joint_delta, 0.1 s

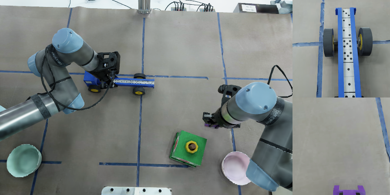R joints 31 -79 113 -83 111 79, 359 -293 76, 0 0 -100, -22 -98 0, 21. L joints -41 -131 -68 -132 -126 20, 549 115 42, 0 -35 -94, -100 1 -1, 33. Camera 195 -22 807, 35 0 -94, 2 -100 1

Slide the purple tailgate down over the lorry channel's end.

R535584505401523341479 L500500500500500500467
